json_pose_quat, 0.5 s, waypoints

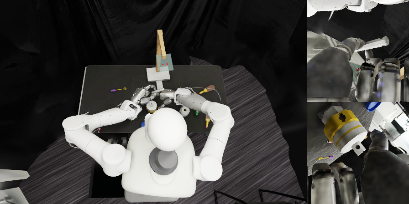R 427 48 106, -43 56 -71, -80 -60 1, 91, tips -55 -50 201, -53 -156 200, -17 -80 100, 3 -81 93, 21 -87 83. L 439 58 288, 31 -92 -24, 93 25 26, 11, tips -30 93 193, -31 112 195, -13 80 100, 8 81 93, 26 87 83. Camera 1 43 1275, 35 2 -94, 9 -100 1
{"right": {"position": [0.427, 0.048, 0.106], "rotation": [0.167, -0.825, 0.414, 0.345], "gripper": 0.091, "thumb": [-0.055, -0.050, 0.201], "index": [-0.053, -0.156, 0.200], "middle": [-0.017, -0.080, 0.100], "ring": [0.003, -0.081, 0.093], "little": [0.021, -0.087, 0.083]}, "left": {"position": [0.439, 0.058, 0.288], "rotation": [0.546, 0.540, 0.572, -0.289], "gripper": 0.011, "thumb": [-0.030, 0.093, 0.193], "index": [-0.031, 0.112, 0.195], "middle": [-0.013, 0.080, 0.100], "ring": [0.008, 0.081, 0.093], "little": [0.026, 0.087, 0.083]}}

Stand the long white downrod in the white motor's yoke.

{"right": {"position": [0.447, 0.001, 0.280], "rotation": [0.308, -0.765, 0.517, 0.230], "gripper": 0.093}, "left": {"rotation": [0.546, 0.539, 0.573, -0.288], "gripper": 0.000}}
